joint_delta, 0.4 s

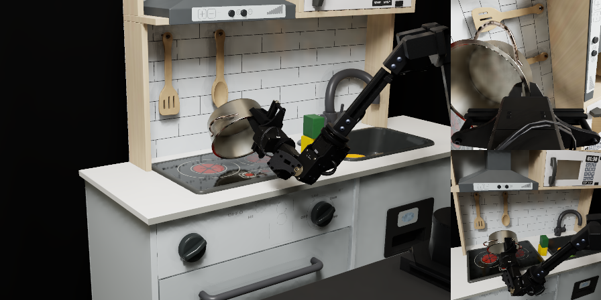R joints 48 14 40 -131 90 73, 316 171 109, 92 -11 38, -39 -15 91, 8. Camera -551 849 355, 79 -55 -27, -58 -82 0

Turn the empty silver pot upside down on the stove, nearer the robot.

R452525556367537478492
